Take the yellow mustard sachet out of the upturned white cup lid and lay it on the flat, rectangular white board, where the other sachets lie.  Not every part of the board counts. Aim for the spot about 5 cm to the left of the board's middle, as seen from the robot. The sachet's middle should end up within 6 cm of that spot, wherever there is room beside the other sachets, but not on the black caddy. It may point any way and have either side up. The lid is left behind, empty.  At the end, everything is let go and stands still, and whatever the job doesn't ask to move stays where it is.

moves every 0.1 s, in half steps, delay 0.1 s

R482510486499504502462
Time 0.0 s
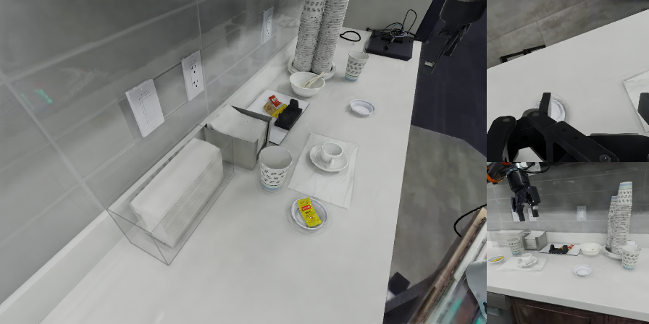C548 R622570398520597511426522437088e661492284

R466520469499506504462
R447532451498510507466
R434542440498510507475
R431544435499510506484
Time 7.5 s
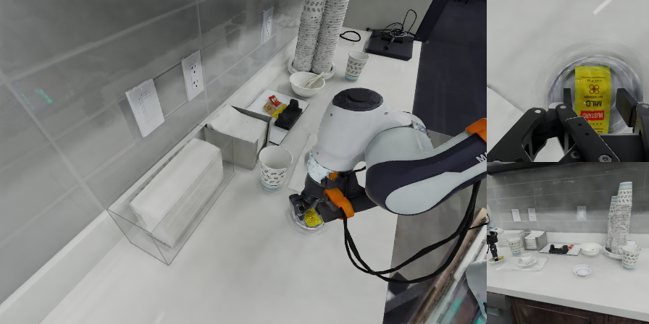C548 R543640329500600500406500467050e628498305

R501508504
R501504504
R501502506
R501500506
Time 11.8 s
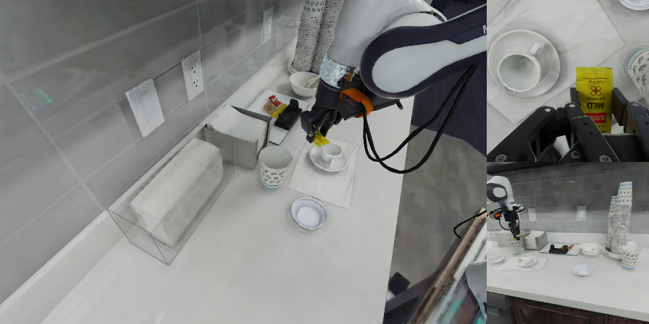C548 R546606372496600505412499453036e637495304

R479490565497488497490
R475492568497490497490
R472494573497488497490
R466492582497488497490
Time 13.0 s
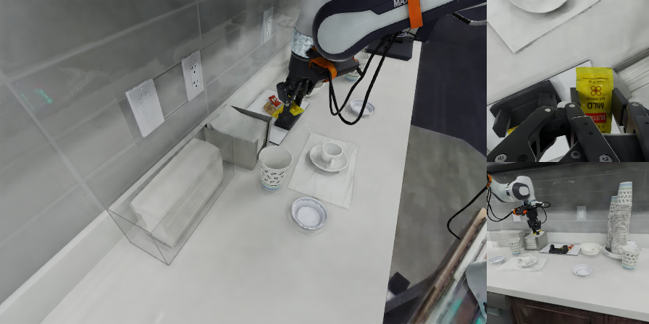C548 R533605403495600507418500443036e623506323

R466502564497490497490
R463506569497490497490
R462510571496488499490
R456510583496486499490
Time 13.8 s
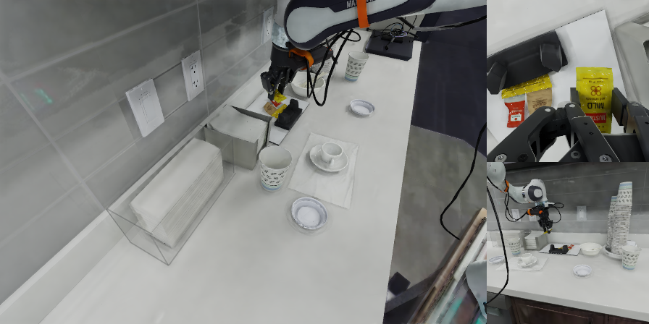C548 R523608421494600508422500438036e614520336

R463558569498486499490
R466574562498486499490
R470584555498486499490
R477588541498488499490
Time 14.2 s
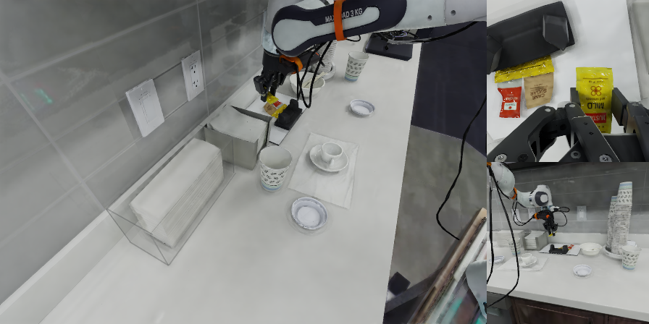C548 R518620430494600508425501434036e608532343

R483582531498490500490
R485572524498492500490
R486558520499492502490
R490538517500492502490
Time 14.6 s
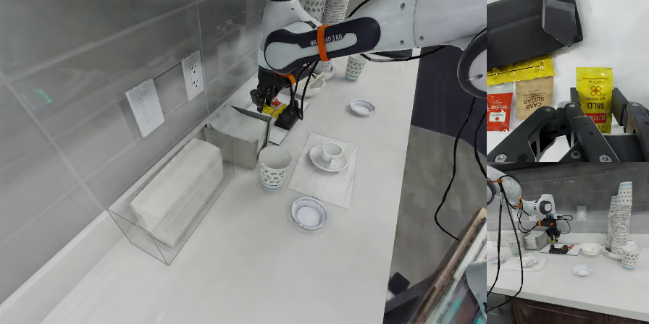C548 R517631433495600507427501432036e605540346

R491530514500494502490
R494524510
R494522510
R496520507
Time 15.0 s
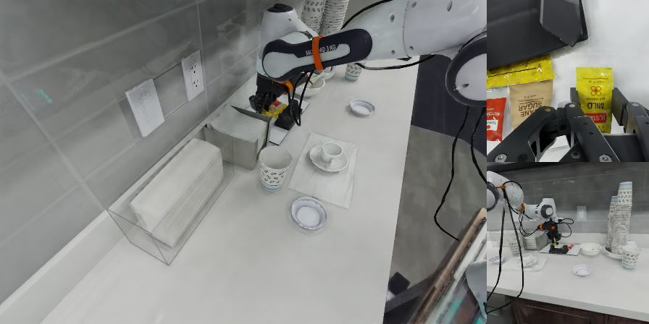C548 R516636433495600507427501431036e604544347

R496518507
R496514507
R496514507
R498514507
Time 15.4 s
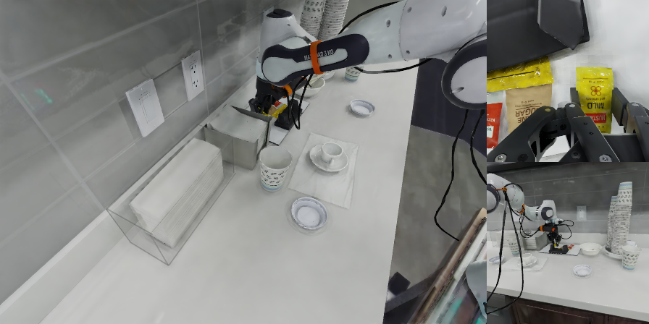C548 R516639434495600507427501431036e604545348

R498512507
R498508507
R498504507
R498500507
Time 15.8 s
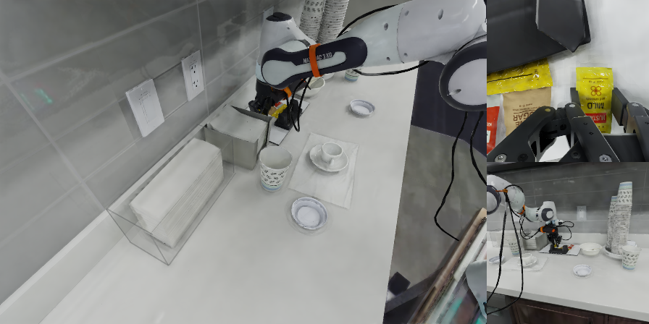C548 R516640434495600507427501431036e604546348

R498500507
R498498507
R499500504
hold
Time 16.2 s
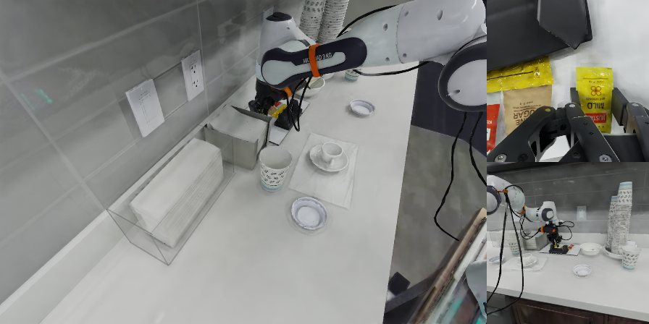C548 R516640434494600507428501430036e604547348

hold
hold
hold
hold
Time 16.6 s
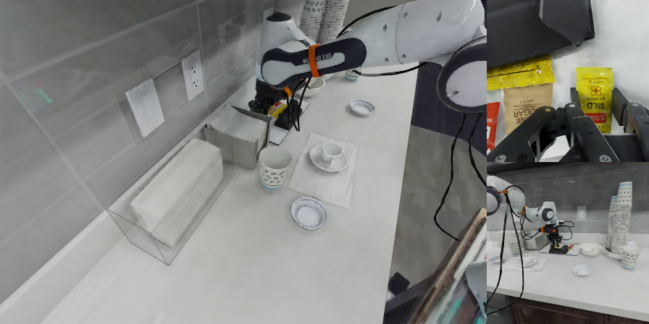C548 R516640435494600507429501430036e604547348

hold
R500500498498500500517
R500500498498500500517
R500500498498500500517
R501500498498500500510
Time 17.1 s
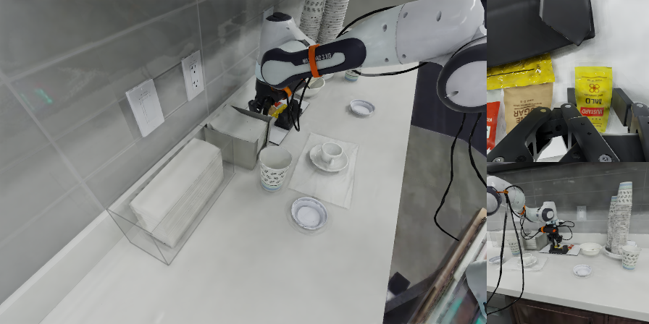C548 R516640435494600507429501430051e604547348

hold
hold
hold
hold
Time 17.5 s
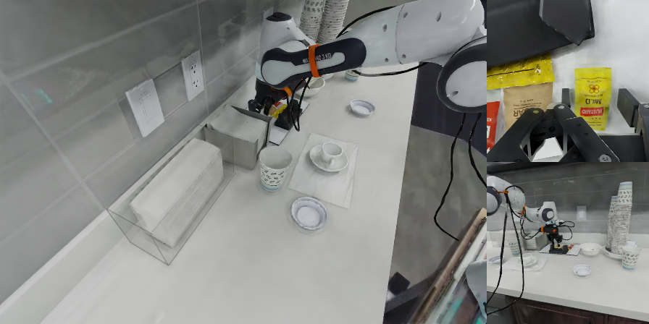C548 R516640435494600507429501430053e604547348

hold
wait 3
R501468496
R503438495
R506396490
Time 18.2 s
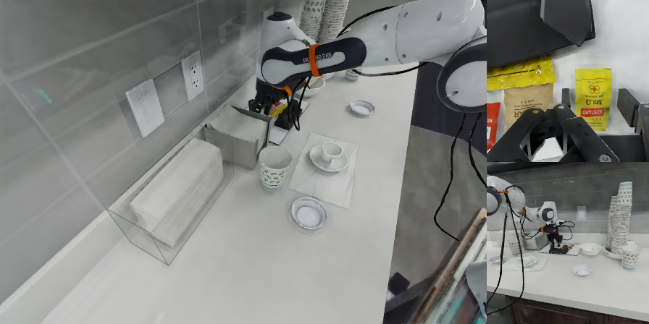C548 R516639435494600507429500430053e604546348

R511362485
R514346480500500500535
R515344478500500500535
R514392480500500500532
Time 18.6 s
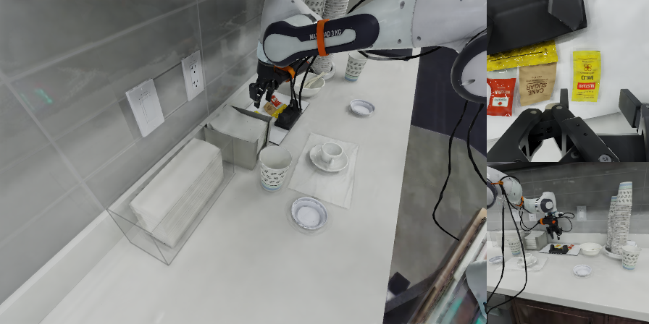C548 R516619435493600507429500430065e606540346

R513440485500500498523
R509482487498500499515
R508504490498500499506
R506506492
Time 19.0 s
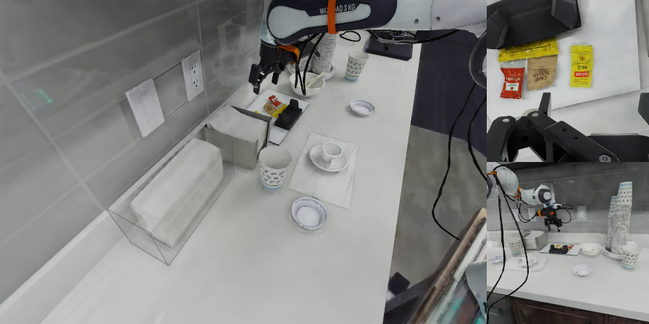C548 R517611433494600507429500430088e607535344

R504504493
R503502495
R501498496
R501496498
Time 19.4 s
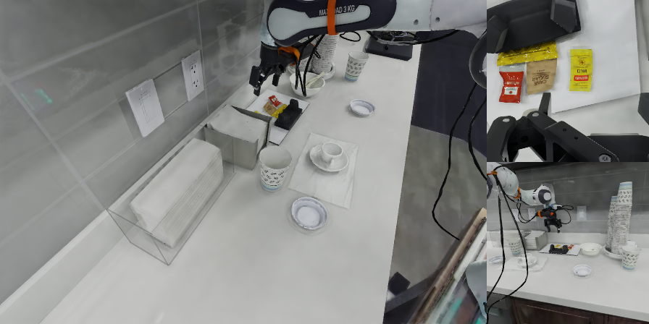C548 R518612433494600506429500430088e607535344

R502494500
R502494500
R502494500
R502496500
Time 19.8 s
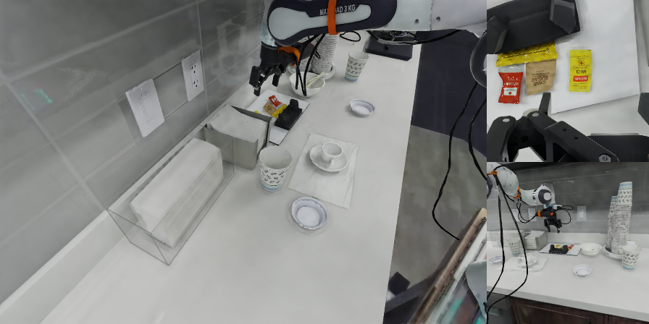C548 R518612432494600506429500430088e607535344

hold
hold
hold
hold
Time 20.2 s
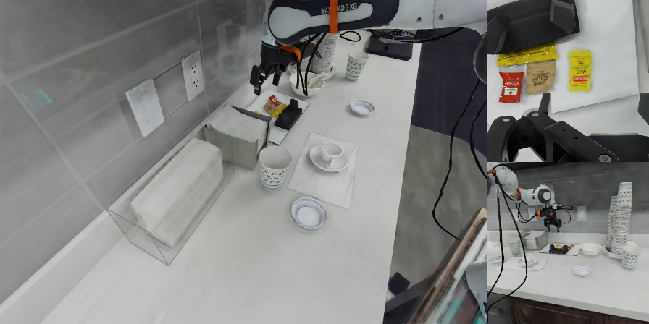C548 R518612432494600506429500430088e608534344

hold
hold
hold
hold
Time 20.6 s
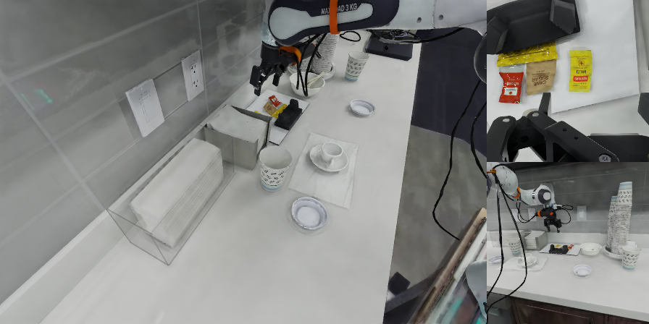C548 R518612432494600506429500430088e608534344

hold
hold
hold
hold
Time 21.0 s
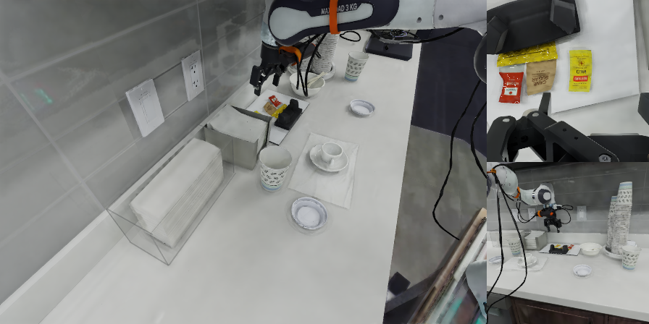C548 R518612432494600506429500430088e608534344

hold
hold
hold
hold
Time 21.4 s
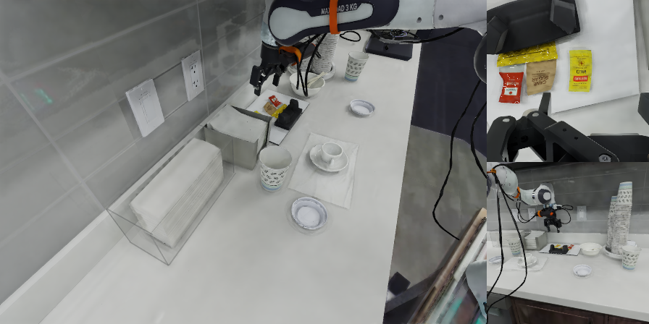C548 R518612432494600506429500430088e608534344

hold
hold
hold
hold
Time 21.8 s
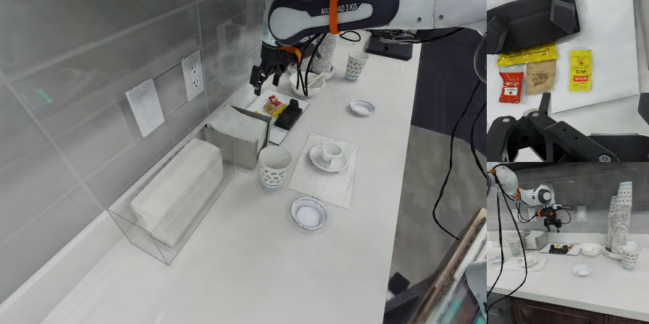C548 R518612432494600506429500430088e608534344

done
